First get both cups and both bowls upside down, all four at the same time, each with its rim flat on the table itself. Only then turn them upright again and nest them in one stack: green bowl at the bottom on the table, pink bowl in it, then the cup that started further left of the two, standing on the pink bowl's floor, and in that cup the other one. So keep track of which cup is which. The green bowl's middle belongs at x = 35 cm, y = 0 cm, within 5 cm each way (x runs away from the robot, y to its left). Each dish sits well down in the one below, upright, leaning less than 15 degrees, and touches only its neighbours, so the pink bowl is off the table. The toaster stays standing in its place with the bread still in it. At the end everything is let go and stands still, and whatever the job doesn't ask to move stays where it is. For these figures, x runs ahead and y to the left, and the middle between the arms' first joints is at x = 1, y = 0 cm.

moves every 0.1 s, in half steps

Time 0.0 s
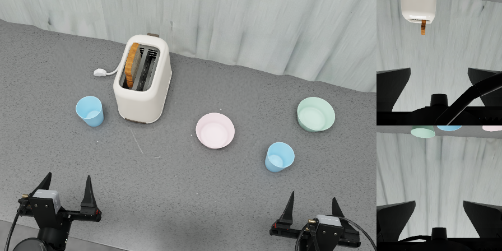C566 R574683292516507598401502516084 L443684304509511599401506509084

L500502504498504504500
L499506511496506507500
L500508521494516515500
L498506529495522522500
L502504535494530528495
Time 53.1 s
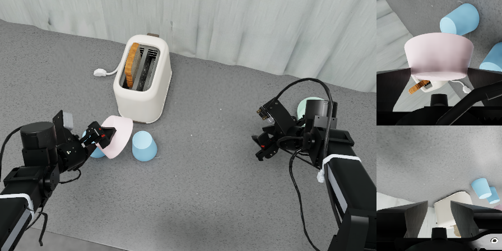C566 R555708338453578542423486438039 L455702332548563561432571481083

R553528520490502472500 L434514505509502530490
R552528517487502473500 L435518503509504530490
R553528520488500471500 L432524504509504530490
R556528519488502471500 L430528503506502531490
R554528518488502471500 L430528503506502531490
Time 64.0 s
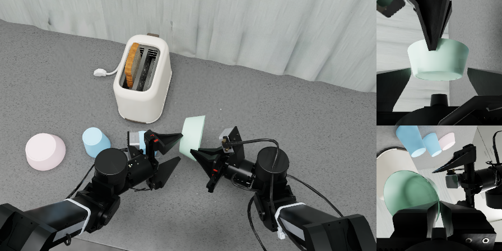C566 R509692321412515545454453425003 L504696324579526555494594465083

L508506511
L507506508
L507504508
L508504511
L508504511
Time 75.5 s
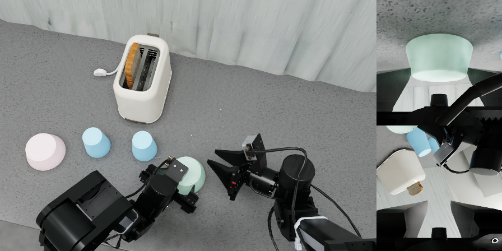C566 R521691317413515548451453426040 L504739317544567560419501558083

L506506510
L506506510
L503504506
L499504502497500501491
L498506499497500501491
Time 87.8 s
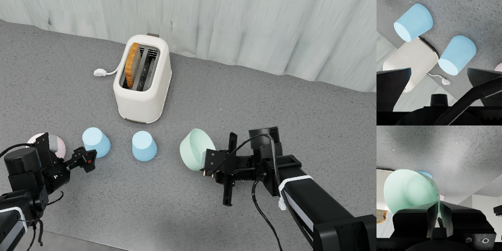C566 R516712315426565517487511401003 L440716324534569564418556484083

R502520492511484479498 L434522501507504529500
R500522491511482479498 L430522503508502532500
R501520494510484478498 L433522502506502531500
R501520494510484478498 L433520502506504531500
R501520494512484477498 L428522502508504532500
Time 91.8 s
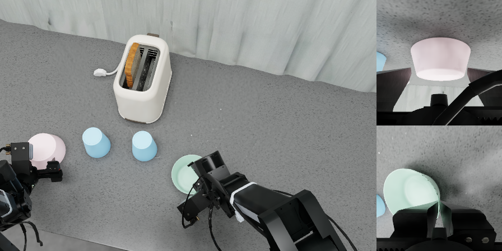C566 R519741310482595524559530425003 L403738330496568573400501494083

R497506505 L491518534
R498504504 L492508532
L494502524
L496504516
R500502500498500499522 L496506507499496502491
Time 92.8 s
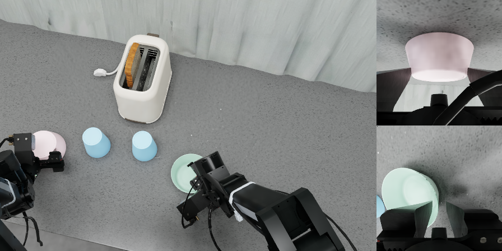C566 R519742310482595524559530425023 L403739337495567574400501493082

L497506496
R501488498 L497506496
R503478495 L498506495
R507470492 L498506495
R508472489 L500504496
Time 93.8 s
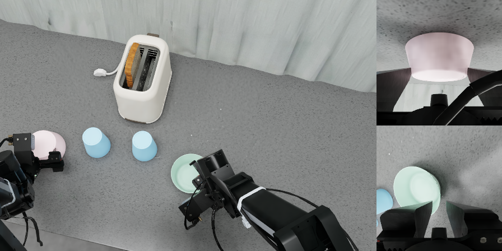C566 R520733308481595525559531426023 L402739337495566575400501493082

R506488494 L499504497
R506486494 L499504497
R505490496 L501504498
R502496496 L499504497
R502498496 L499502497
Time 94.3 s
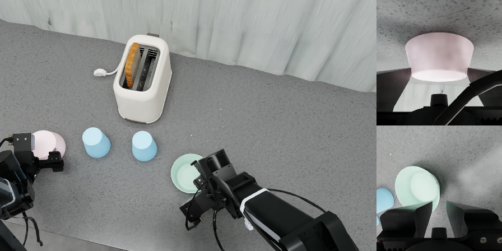C566 R520731307481595525559531426023 L402739337495566575400501493082

hold
L501504498
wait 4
R500496500496502503500 L501490498
R500492500494504506500 L501476498497500496490
R497480501492510514500 L503448499497500489490
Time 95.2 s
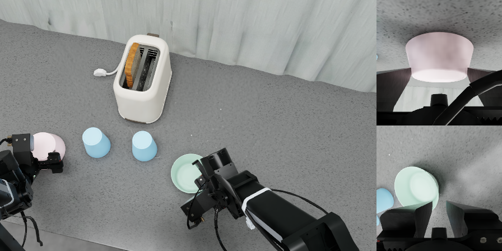C566 R521730307480595523557530424023 L402738335496570571400503491082

R495474502491514520500 L503422506500500487490
R495478502492512519500 L504426518507502490490
R496480500490514519500 L520430518508504486490
R497476501485518524500 L535424515504504480490
R496476503489516521500 L535424519508504481490
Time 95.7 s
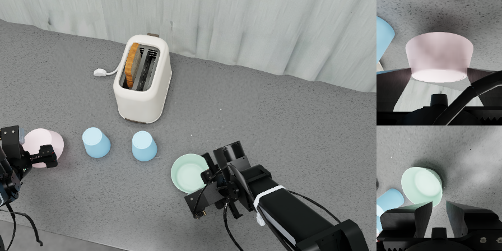C566 R521725307468593518543532416023 L406725334504573568402516488082

R495478502489514521500 L550438518506504481490
R495480502488516523500 L566448513504502475490
R498480504488516523500 L568444516506504476490
R495478504488516523500 L568446516507502474490
R495478504488516523500 L572448514505502473490
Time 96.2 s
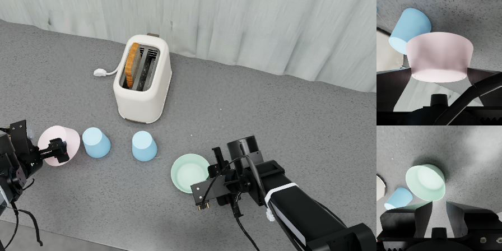C566 R521721308455588515527529408023 L420718332517575564407534486082

R495478504489516524500 L574448515507502474490
R498478504488516526506 L574448515505502473490
R498478504487516525506 L577448514506500472490
R496480503488514523500 L577448514506500472490
R496478503488514523500 L577446514508502473490
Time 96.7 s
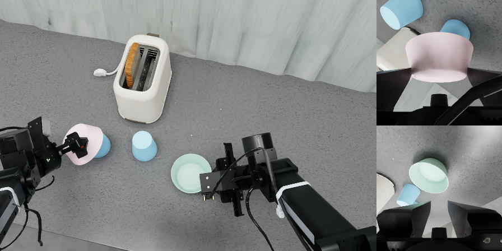C566 R522717309442581514511524404029 L437712331532573561416552481082

R497476505487516525500 L577448512507502470490
R497478505488516523500 L576450511506502472490
R496478503487516525500 L577454512505500469490
R498476504488516526500 L582456512505500469490
R497478505489516524500 L577458512509500471490
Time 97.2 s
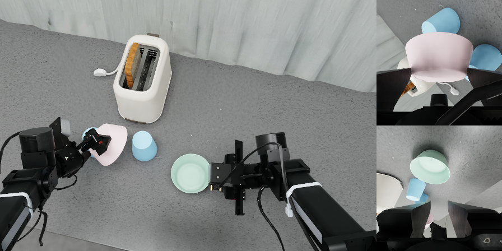C566 R522712309431571515494515401029 L454708329546568557430568476082

R497476505489516524505 L577458514509500471490
R497476505488516526505 L580462516508500468490
R499478506489514524500 L578462515510502469490
R499478506488514523500 L579464513510502469490
R499476506488516523500 L582464512509500466490
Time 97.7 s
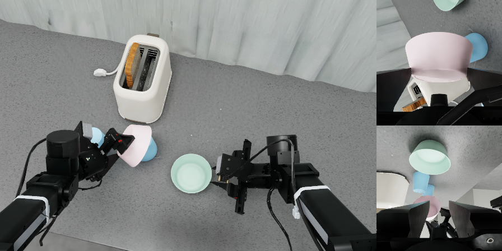C566 R523708310422559518480503402033 L471707328558559555447580471082

R499476506489516524500 L577464512510500469490
R498476508489516524500 L579460513510500469490
R500474509489516524500 L581460514509500466490
R501474507490514522500 L577460512508500468490
R501474507489516524500 L577456512509498466490
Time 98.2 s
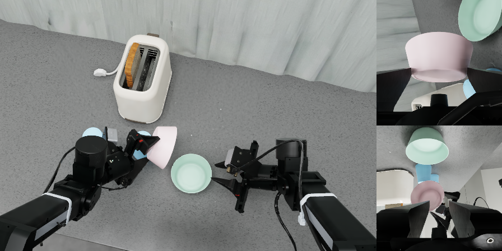C566 R523704311415547524468490406033 L488707327569548554466587465082

R501474507488516527500 L581452510508498464490
R500476509489514524500 L570454508509500466490
R500474509489516524506 L561446508511498467490
R500472509489518524506 L557442508510498469490
R501474510491514520500 L546442507510500473490
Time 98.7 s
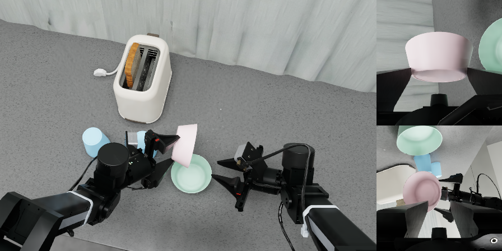C566 R523699312411534531459474413039 L502704326576536554485591461082

R495470513491516525500 L535444507510500478490
R491468513488518527500 L527446508512500482490
R491472513493514521500 L521452507513502484490
R491474513496510516500 L514458508513502489490
R489480512496510512500 L512462507514504491490
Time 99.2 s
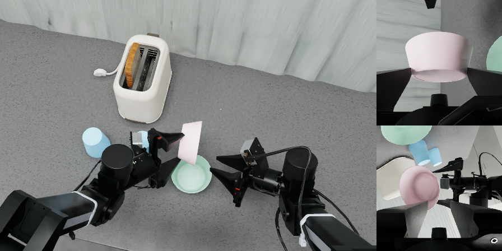C566 R522694313410522539456460420039 L504702326578532555492591459082

R489484512496510512500 L512462507515504492490
R489486512497510510500 L512462507515504492490
R492488511498508508500 L512462507515504492490
R492486511498508508500 L510472503512502495490
R492488511498510508500 L506482501506502497490
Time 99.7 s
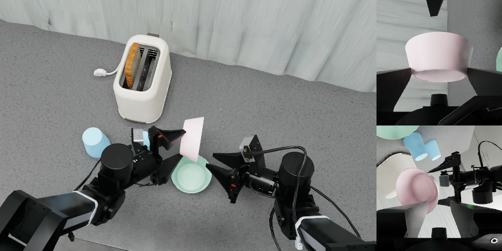C566 R519692315411517543455453424039 L506698327579526556494593464082

R495490509500506504500 L503490499
R498494508 L500496500
R499496506
R501496507
R499496506
R499496506
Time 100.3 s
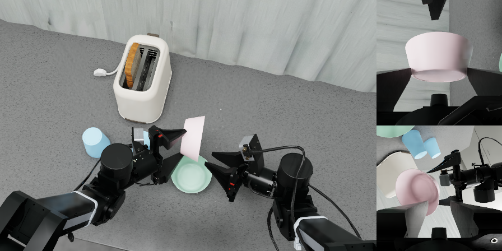C566 R519691315412516544454452425039 L506697327579525556495594465082

R500496504
hold
hold
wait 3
R493502505
R483502511
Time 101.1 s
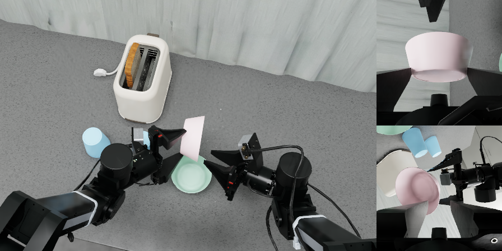C566 R518691316412516544454453425039 L506697327579525556495594465082

R479504514
R480504512
R483506511
R485504510
R488504509
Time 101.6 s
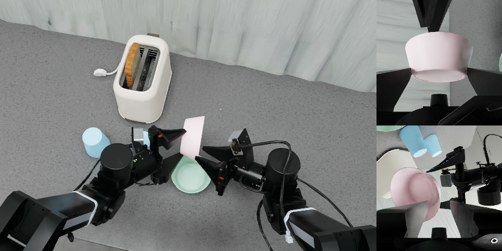C566 R513691319412516544454453425039 L506697327579525556495594465082

R489504508
R487504507
R488504505
R494502503500500500461
R499502502500500500461
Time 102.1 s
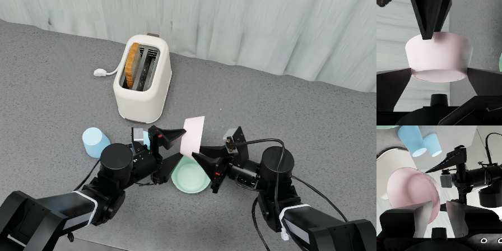C566 R511692320412516545454453425015 L506697327579525556495594465082

R500502500500502500476
hold
L501504498499500502482
L501502498499500502491
L501502498499500502491
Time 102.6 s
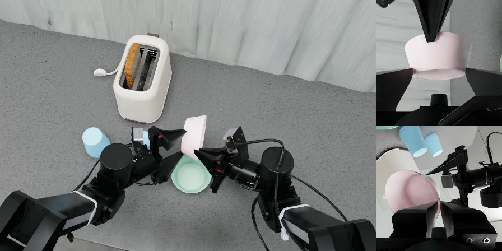C566 R511692320412516545453453425004 L506697327579525556495594466077

L501502498499500502491
hold
hold
hold
L502500501500500500514
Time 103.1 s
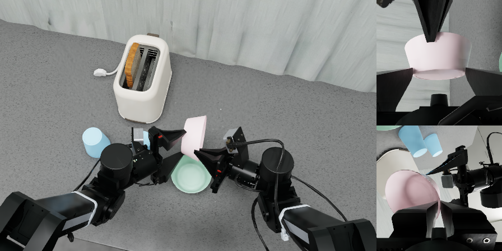C566 R511692320412516546453452426004 L506697327579525556494594465078

L502500501500500500507
L501500498500500500505
hold
hold
hold
R511500501501498498497 L488496496501500503500
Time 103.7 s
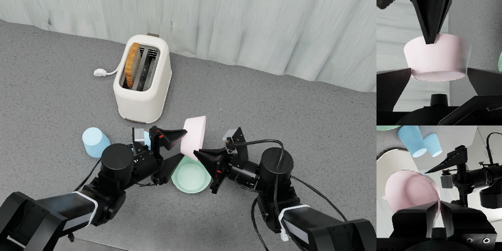C566 R511692320412516545453453425004 L506697326579526555494594465083

R519502499503496495497 L479494489502502505500
R526508494505490487497 L467498485506504515500
R526516489509486480497 L463502480509506521500
R517524489512480473497 L462510486512508529500
R508530489514478469497 L466518495513512534500
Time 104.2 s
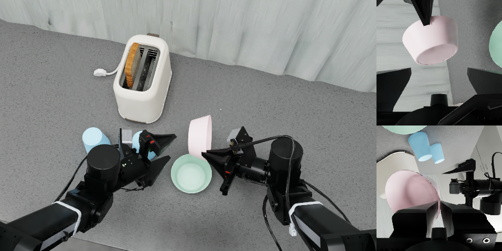C566 R516694319411525538456466417004 L498697324576534555479594472083

R503532486515476467497 L470526500513512539500
R503532486515476467497 L475526505515512540500
R503532486516476466497 L474526506517512541500
R503534486516476466497 L472524510518510539500
R501536485515476465497 L472524510518510539500
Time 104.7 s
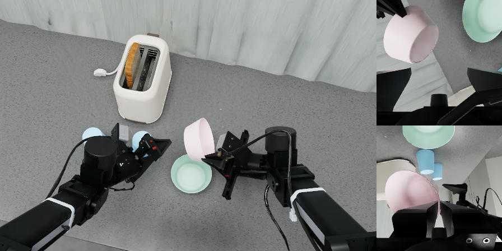C566 R516699317414543526467489406004 L492703325569550553449585486083

R503536486515476465497 L472524510518510539500
R503534486515476465497 L472524510517510541500
R504534484514478466497 L471522512517510541500
R504534484514476466497 L471522512518510539500
R503532486514476466497 L471524512518510539500
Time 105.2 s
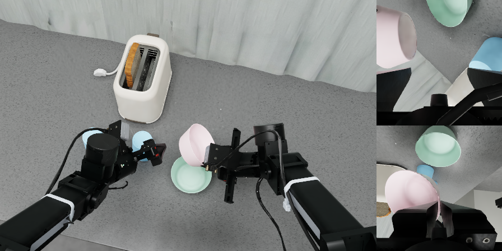C566 R516706316424563518485510402004 L486708326556562555425566501083

R505532487514476466497 L471524512517510541500
R505532487514478466497 L470522513517510541500
R505532487514478466497 L471522512518510539500
R505530487514478466497 L474522511518510539500
R507530488514478466497 L474522511518510539500
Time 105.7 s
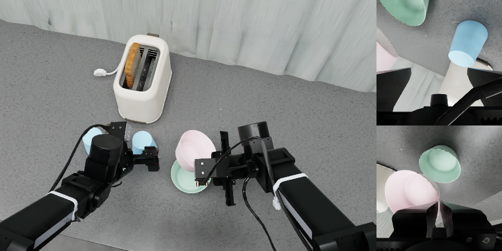C566 R517712314440578515508525404004 L479714328539570559409539515083

R507530488514478466497 L474520511518510539500
R507530488515476465497 L475522514518510539500
R506528489515476465497 L476524514517510536500
R506528489514478466497 L483530516515508531500
R508528489514480466497 L489530517514506528500
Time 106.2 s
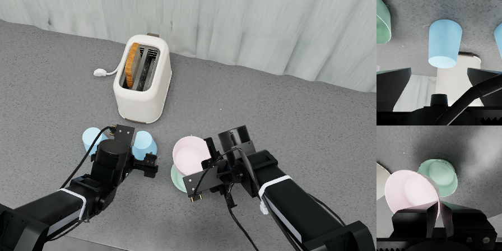C566 R517717312459589518534533412004 L473721331523573565404509525083

R507522490507488479497 L496516512509504516500
R507524490508486477497 L499510511507502508500
R507528490511482472497 L501512510506502506500
R507530488510482473497 L501510507
R507526490507488479497 L502502505
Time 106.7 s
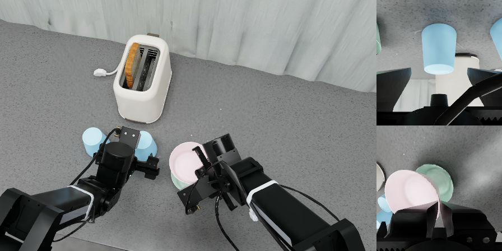C566 R518722311473594522552533421004 L473725332520572567404500528083

R507524495504492484497 L503498504
R506522494503494486497
R507522492502496488497
R507520492501496489497
R506518494499496493497
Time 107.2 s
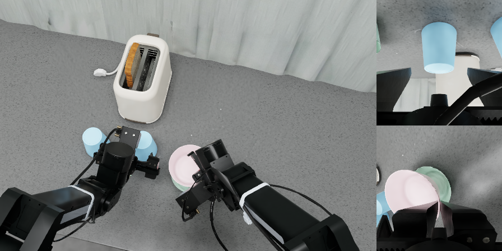C566 R518725311480595525559532426004 L473725332520571567404500528083

R506514494
R504510493
R504508493
R505506491
R505506491
R505506491
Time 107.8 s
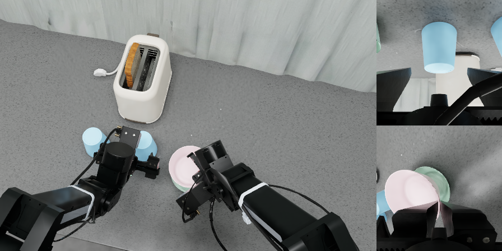C566 R518726311481595525560531426004 L473725332520571567404500528083

R503504495
hold
hold
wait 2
R500518500 L502508508
R500534500 L502516517
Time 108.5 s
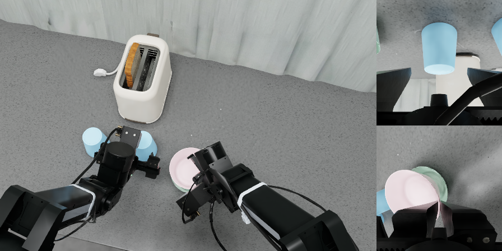C566 R519729310482595524560530426004 L473726333519572567404500528083

R499538502 L507526529
R499530506 L509532539
R499524506 L510532537
R500520504 L508526532
R500512504 L506516522
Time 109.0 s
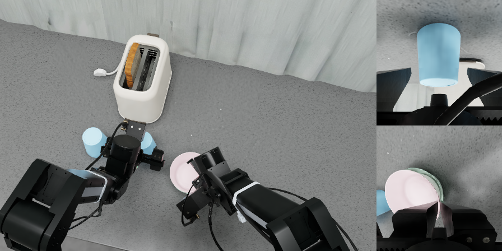C566 R518736310482595524560530426004 L475734340519571567404500527083

R500508504 L504510514
R501504503502502501521 L502504508501500498460
R502502501500502500521 L501502503498500499460
R502502501500500500515 L499500502498500499460
L498502499498502499460
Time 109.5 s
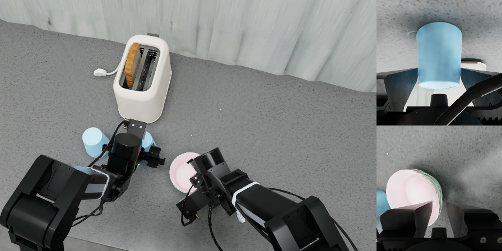C566 R518736310482595524559530425024 L476734342519571567404501526061

L498502499500502500460
L500500500500500500460
hold
R504488497499500502500 L500486500497500496490
R506474494 L500472500495500493490
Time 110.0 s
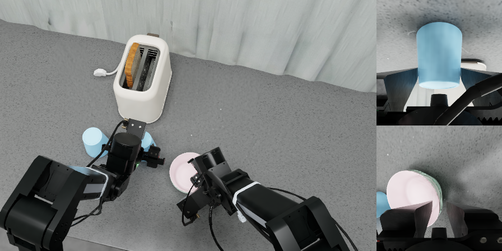C566 R519735310482595525559531425024 L476733342520572567404502527061

R509452487495504509500 L504448500492498482490
R510438481491508513500 L508434498488496475490
R511442483485512519500 L515442494483494468490
R509450487482514524500 L520456488481494464490
R507464492480518528500 L525474484477494463490
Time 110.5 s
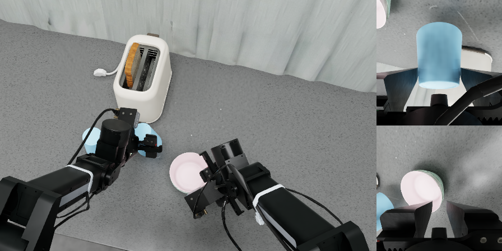C566 R522723309471594520548532419024 L478721341533572560406525521061

R502472496480520532500 L530478487478494461490
R500478500479520534500 L531478489479494459490
R499476502478520536500 L531476489479492459490
R498476504480520537506 L530474491479492459490
R499476502478520536505 L533474490479494459490
